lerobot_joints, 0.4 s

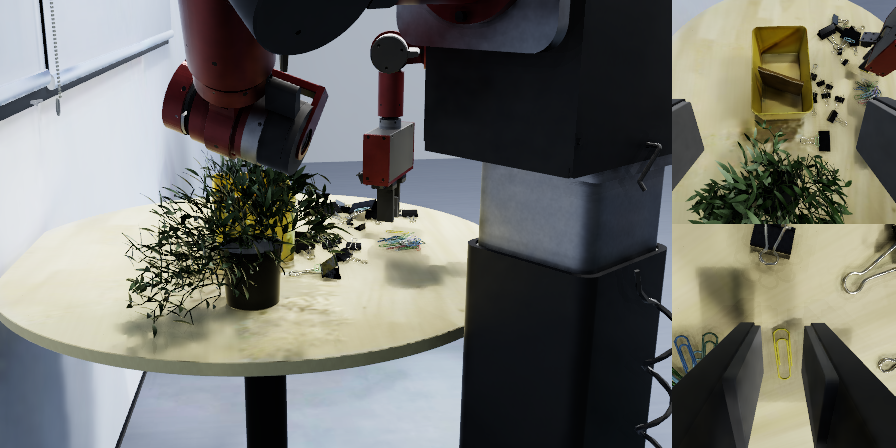R joints 158 -107 30 32 48 -89 -165, 484 -194 36, 0 0 -100, 47 -88 0, 20. L joints -129 -114 143 -114 -4 122 -30, 439 114 316, 49 -33 -81, -56 -83 0, 78. Camera -503 771 411, 73 -63 -28, -65 -76 0
{"right_j1.pos": 157.6, "right_j2.pos": -106.8, "right_j3.pos": 29.9, "right_j4.pos": 31.8, "right_j5.pos": 48.1, "right_j6.pos": -88.8, "right_j7.pos": -164.9, "right_grip.pos": 25, "left_j1.pos": -128.7, "left_j2.pos": -114.0, "left_j3.pos": 143.4, "left_j4.pos": -114.2, "left_j5.pos": -3.5, "left_j6.pos": 121.9, "left_j7.pos": -29.5, "left_grip.pos": 100}

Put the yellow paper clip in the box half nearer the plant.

{"right_j1.pos": 157.7, "right_j2.pos": -105.8, "right_j3.pos": 21.7, "right_j4.pos": 29.4, "right_j5.pos": 56.2, "right_j6.pos": -83.7, "right_j7.pos": -165.6, "right_grip.pos": 25, "left_j1.pos": -128.7, "left_j2.pos": -114.0, "left_j3.pos": 143.4, "left_j4.pos": -114.2, "left_j5.pos": -3.5, "left_j6.pos": 121.9, "left_j7.pos": -29.5, "left_grip.pos": 100}
